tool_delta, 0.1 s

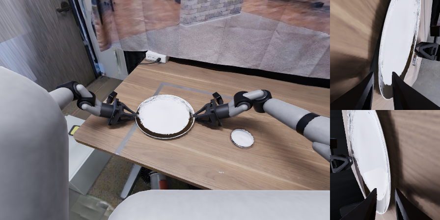R 134 516 458, -84 51 18, 50 86 -11, 23. L -138 516 464, 85 49 17, 48 -87 9, 22. Base. Camera 544, 0 72 70, 100 0 0

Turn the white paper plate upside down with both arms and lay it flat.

R499498505501500500501 L501500504500501499502 B500500500
